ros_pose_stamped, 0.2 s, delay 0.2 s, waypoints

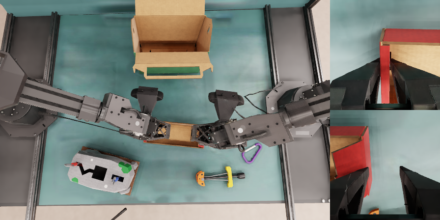R -106 -153 61, 1 -1 -100, -12 -99 1, 34. L -83 59 18, 1 0 -100, -10 -100 0, 8. Camera -137 12 681, 19 -2 -98, 0 -100 2
right_pose: {position: {x: -0.1063, y: -0.1533, z: 0.0614}, orientation: {x: 0.998, y: -0.060, z: 0.004, w: 0.006}}
right_gripper: {position: 0.0335}
left_pose: {position: {x: -0.0826, y: 0.0593, z: 0.0184}, orientation: {x: 0.999, y: -0.049, z: 0.003, w: 0.000}}
left_gripper: {position: 0.0077}

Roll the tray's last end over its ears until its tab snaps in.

right_pose: {position: {x: -0.1014, y: -0.1333, z: 0.0364}, orientation: {x: 0.998, y: -0.060, z: 0.008, w: 0.012}}
right_gripper: {position: 0.0330}
left_pose: {position: {x: -0.0826, y: 0.0613, z: 0.0144}, orientation: {x: 0.999, y: -0.043, z: 0.004, w: -0.003}}
left_gripper: {position: 0.0000}
